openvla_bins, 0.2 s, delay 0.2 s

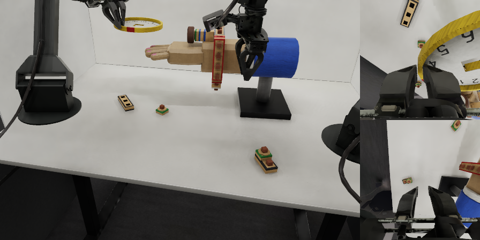R 162 -121 696, -3 84 54, 3 -54 84, 27. L -196 -316 932, 33 93 16, 65 -35 68, 6. Camera 476, 0 -86 -52

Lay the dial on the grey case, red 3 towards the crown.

119 125 126 131 118 116 108 134 133 99 126 149 142 0
